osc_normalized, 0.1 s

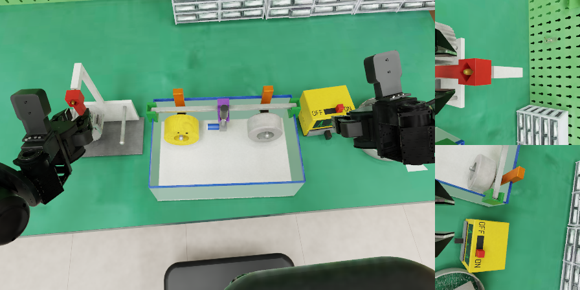R 465 -258 245, 57 9 -82, 16 -99 0, 32. L 548 343 230, 86 -4 -51, -5 -100 0, 39. Camera 151 58 862, 41 -4 -91, -10 -99 0

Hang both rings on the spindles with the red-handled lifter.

[0.000, 0.000, 0.000, 0.000, 0.000, 0.000, 0.40, -0.060, 0.000, 0.029, 0.000, 0.000, 0.000, 0.25]
